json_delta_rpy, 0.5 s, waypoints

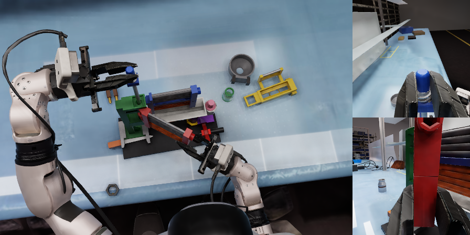R 260 4 158, 53 80 28, 83 -55 -1, 19. L 335 93 396, 9 -100 -1, -100 -9 1, 14. Camera 86 37 952, 28 -3 -96, -10 -100 0

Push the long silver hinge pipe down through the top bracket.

{"right": {"position": {"x": 0.0, "y": -0.1, "z": -0.1}, "grip": 0.00}, "left": {"position": {"x": -1.8, "y": 0.0, "z": -11.2}, "rotation": {"roll": 0.0, "pitch": -0.2, "yaw": -0.6}, "grip": 0.00}}
